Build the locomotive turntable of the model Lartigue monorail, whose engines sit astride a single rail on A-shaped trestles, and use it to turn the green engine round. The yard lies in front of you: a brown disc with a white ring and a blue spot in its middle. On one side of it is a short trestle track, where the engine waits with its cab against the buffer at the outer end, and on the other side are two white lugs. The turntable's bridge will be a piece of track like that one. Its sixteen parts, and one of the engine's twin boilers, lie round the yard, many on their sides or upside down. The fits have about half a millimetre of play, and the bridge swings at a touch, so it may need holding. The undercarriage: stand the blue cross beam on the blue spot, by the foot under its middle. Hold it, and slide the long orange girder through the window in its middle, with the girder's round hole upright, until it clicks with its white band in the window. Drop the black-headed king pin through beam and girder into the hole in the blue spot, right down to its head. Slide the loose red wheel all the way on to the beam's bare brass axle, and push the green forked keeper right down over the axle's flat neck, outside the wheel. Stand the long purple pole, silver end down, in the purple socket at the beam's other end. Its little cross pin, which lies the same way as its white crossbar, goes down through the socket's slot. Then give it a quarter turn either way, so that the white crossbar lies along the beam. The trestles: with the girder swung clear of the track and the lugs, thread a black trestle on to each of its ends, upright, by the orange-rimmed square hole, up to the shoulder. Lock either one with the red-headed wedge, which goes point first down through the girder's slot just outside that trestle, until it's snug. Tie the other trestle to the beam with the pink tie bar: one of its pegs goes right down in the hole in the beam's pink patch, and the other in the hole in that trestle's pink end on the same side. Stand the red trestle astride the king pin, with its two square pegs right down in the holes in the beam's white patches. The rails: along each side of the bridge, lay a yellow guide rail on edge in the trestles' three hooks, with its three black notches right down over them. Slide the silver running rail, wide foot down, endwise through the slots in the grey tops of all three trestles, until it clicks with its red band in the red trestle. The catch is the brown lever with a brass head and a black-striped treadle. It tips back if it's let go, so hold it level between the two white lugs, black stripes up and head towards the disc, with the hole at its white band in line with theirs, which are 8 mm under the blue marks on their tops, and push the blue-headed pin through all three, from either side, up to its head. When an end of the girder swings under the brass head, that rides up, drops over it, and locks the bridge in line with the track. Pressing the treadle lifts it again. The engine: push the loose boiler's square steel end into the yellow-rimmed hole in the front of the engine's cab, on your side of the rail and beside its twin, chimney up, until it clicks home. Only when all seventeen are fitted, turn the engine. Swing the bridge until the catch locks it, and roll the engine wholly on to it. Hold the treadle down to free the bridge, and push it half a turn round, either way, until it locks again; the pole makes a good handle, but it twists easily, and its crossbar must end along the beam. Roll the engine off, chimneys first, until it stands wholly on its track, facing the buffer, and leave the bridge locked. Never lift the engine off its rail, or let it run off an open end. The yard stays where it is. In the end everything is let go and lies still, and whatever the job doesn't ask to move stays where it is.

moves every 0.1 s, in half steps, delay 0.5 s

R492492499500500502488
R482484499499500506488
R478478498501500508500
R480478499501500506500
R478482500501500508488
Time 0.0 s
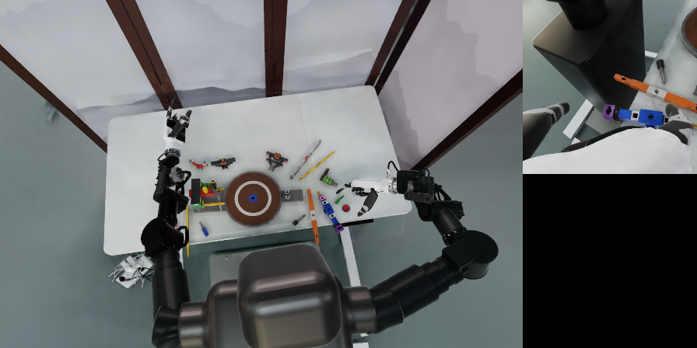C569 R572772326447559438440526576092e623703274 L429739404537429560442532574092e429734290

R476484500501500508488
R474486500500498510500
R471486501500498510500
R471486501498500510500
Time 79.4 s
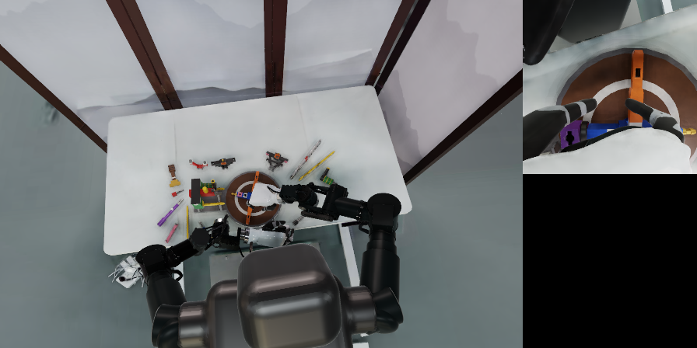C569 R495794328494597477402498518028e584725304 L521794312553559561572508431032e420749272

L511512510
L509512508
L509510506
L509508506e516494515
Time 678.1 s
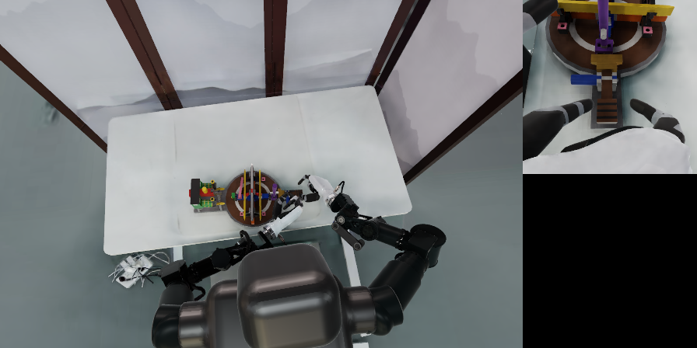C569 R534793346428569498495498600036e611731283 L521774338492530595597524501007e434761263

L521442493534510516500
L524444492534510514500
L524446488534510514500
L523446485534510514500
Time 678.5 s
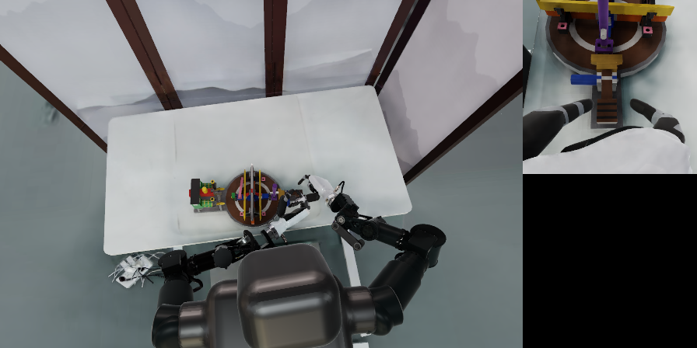C569 R534793346427569498495498600036e611731283 L526763337497506600593536500007e433757270

L521450483534510514500
L521452481534510516500
L524454480534510514500e500462535
L524454478534510514500
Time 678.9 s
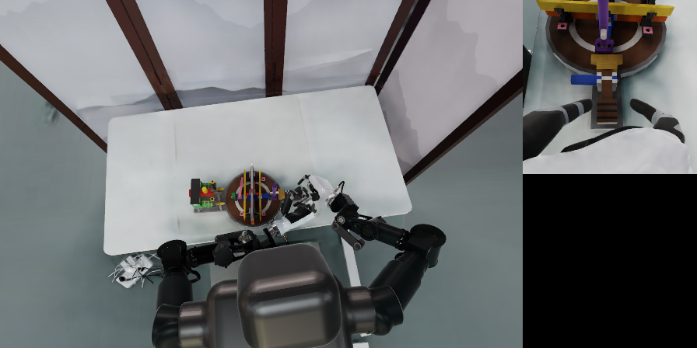C569 R534793346427569498495498600036e611731283 L531752335506481598589545503007e433752277

L522454475536510514500
L521458471534512514500
L521464471534512514500
L521466469535510512500
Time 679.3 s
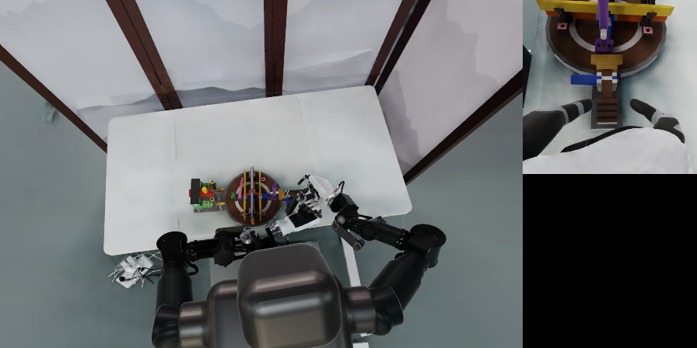C569 R534793346427569498495498600036e611731283 L536743331517459590584553508007e433746282

L520470467535510512500
L520470465535512512500
L518474464534512514500
L516478464534510514500
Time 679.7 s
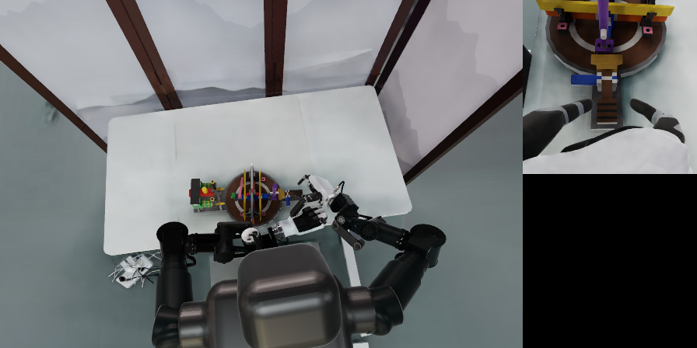C569 R534793346427569498495498600037e611731283 L541735324529441575579559516007e434740288

L516480464535510512500
L516482462535512512500
L514486462535512512500
L512490463535512512500
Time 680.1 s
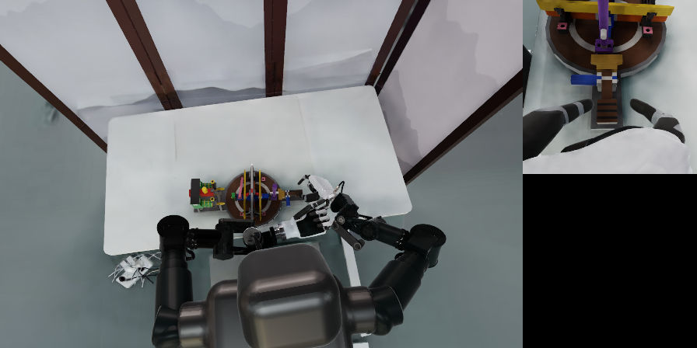C569 R534793346427569498495498600037e611731283 L546729317540428556576561524007e435734291

L510494463535512512500
L510494461535512512500
L508498463535512510500e501480506
L506502464535512510500e499482504
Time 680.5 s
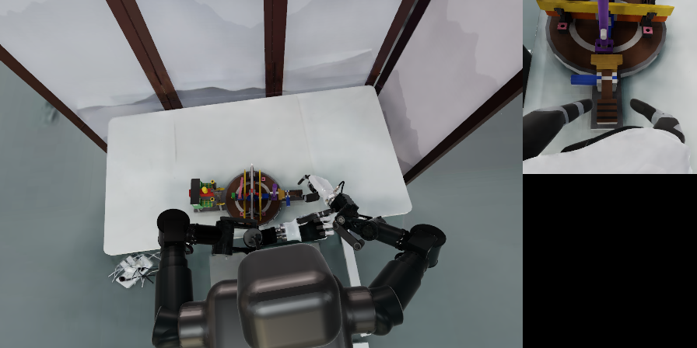C569 R534793346427569498495498600037e611731283 L549726308551421533572561533007e436728295

L503508466533512511500
L504506464535512512500
L502510464535512512500
L499514467535512510500
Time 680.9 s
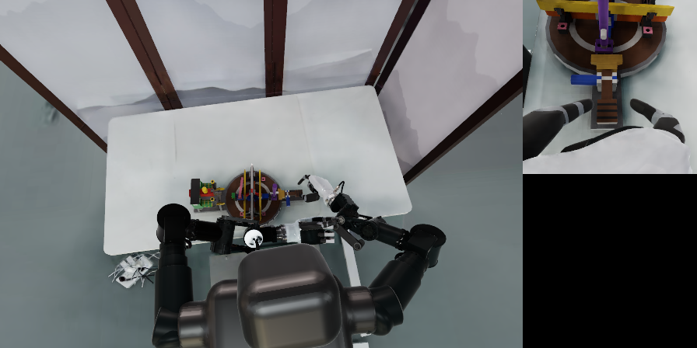C569 R534793346427569498495498600037e611731283 L552726300560420507571557542007e437722297

L497516471535512510500
L497516471533512511500
L494520473533514511500
L492524474535514510500e500484502
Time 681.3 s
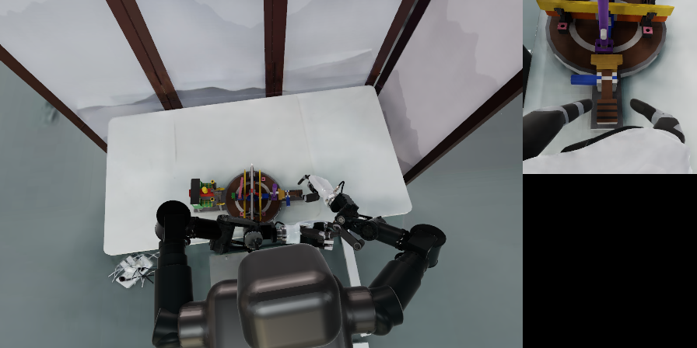C569 R534793346427569498495498600037e611731283 L553728292566427482570552549007e437718298

L491524478535514510500e498486502
L491526480533512509500
L489530482535512512500
L486528484533514511500
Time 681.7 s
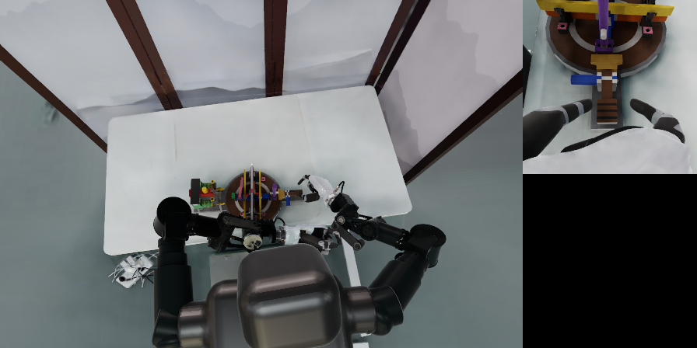C569 R534793346427569498495498600037e611731283 L552733285569440459571545554007e438712299

L484530487533514509500
L482532489535514510500
L481532493535514510500
L481532495533514509500e498486500
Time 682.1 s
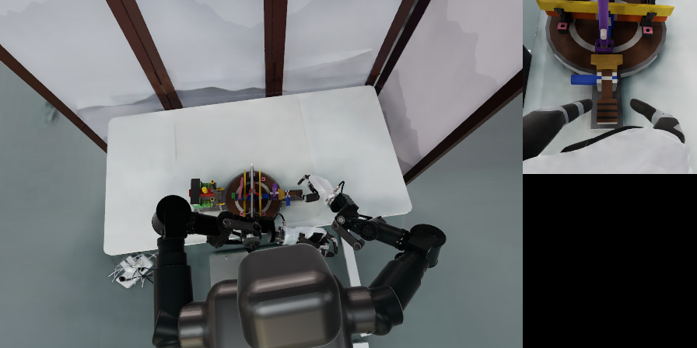C569 R534793346427569498495498600037e611731283 L550739279567458439574536557007e439708300

L480534499533514509500e496490499
L478534500533514509500
L475536504533514511500
L475534506533516511500
